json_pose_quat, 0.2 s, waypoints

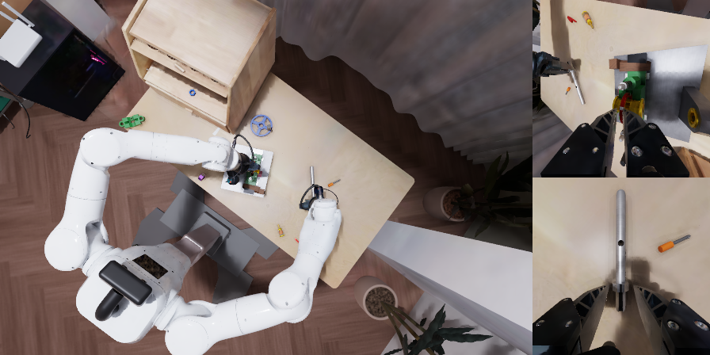R 512 -341 32, 11 9 -99, 62 -78 0, 40. L 475 -42 134, 16 -37 -91, -36 84 -41, 7. Camera 429 -148 1280, 4 3 -100, 58 -81 0
{"right": {"position": [0.512, -0.341, 0.032], "rotation": [0.025, -0.942, -0.328, -0.067], "gripper": 0.040}, "left": {"position": [0.475, -0.042, 0.134], "rotation": [0.041, -0.196, 0.958, -0.204], "gripper": 0.007}}

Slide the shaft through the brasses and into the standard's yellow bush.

{"right": {"position": [0.514, -0.338, 0.020], "rotation": [0.025, -0.942, -0.328, -0.068]}, "left": {"position": [0.474, -0.042, 0.134], "rotation": [0.041, -0.194, 0.959, -0.203], "gripper": 0.000}}
